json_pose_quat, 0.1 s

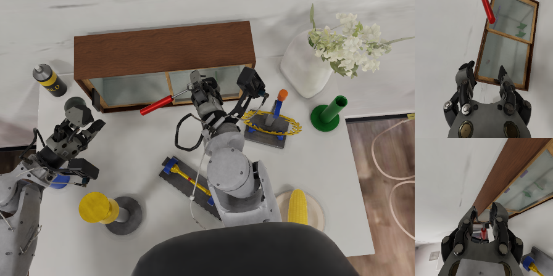R 530 -1 282, 95 20 -24, -13 -45 -89, 35. L 488 255 207, 67 -74 5, -17 -23 -96, 51. Camera 188 12 975, 28 -3 -96, -9 -100 0
{"right": {"position": [0.530, -0.001, 0.282], "rotation": [0.387, -0.702, 0.357, -0.480], "gripper": 0.035}, "left": {"position": [0.488, 0.255, 0.207], "rotation": [0.163, -0.337, 0.600, -0.707], "gripper": 0.051}}

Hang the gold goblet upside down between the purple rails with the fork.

{"right": {"position": [0.530, 0.002, 0.282], "rotation": [0.391, -0.700, 0.360, -0.477], "gripper": 0.000}, "left": {"rotation": [0.163, -0.337, 0.601, -0.706], "gripper": 0.050}}
